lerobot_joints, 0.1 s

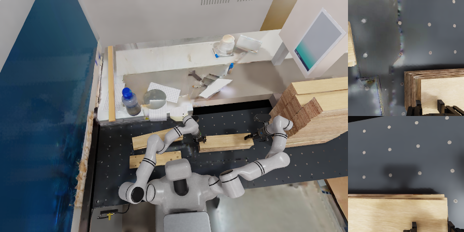R joints 21 50 -93 -43 -87 -94 153, 301 -520 111, 14 18 -97, -2 -98 -19, 52. L joints -109 -116 106 35 107 85 -240, 316 -181 107, -1 -29 -96, -3 -96 29, 33. Camera -109 29 1288, 49 -3 -87, -11 -99 -2
{"right_j1.pos": 20.9, "right_j2.pos": 49.9, "right_j3.pos": -93.3, "right_j4.pos": -43.3, "right_j5.pos": -86.7, "right_j6.pos": -93.6, "right_j7.pos": 153.1, "right_grip.pos": 84, "left_j1.pos": -109.0, "left_j2.pos": -116.1, "left_j3.pos": 106.4, "left_j4.pos": 35.5, "left_j5.pos": 106.5, "left_j6.pos": 84.5, "left_j7.pos": -240.5, "left_grip.pos": 53}

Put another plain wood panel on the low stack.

{"right_j1.pos": 21.8, "right_j2.pos": 49.9, "right_j3.pos": -93.6, "right_j4.pos": -42.0, "right_j5.pos": -86.7, "right_j6.pos": -94.0, "right_j7.pos": 152.0, "right_grip.pos": 80, "left_j1.pos": -109.0, "left_j2.pos": -115.1, "left_j3.pos": 109.1, "left_j4.pos": 36.4, "left_j5.pos": 103.7, "left_j6.pos": 83.9, "left_j7.pos": -241.4, "left_grip.pos": 50}
